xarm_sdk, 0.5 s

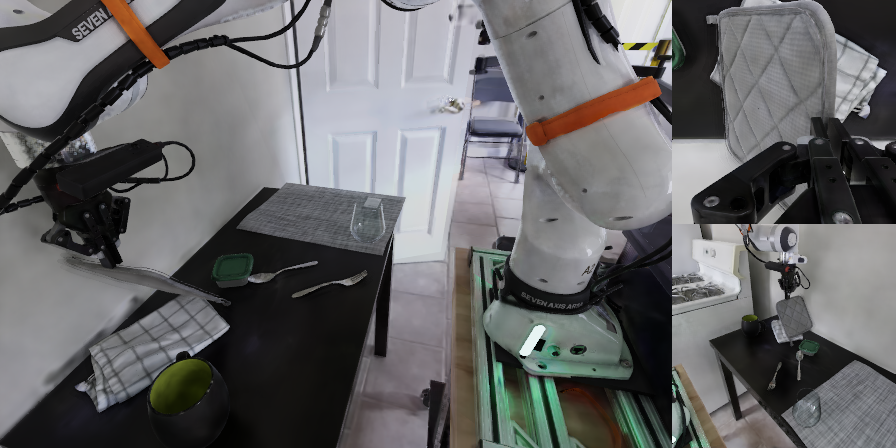R 669 204 215, 0 1 -100, -2 100 1, 10. Camera 182 496 534, 28 -80 -53, -95 -30 -4
arm.set_servo_cartesian([668.5, 203.6, 215.2, 179.6, -0.1, -178.8])
arm.set_gripper_position(91)

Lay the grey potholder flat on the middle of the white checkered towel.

arm.set_servo_cartesian([666.2, 200.5, 218.2, 180.2, -0.3, -178.9])
arm.set_gripper_position(0)
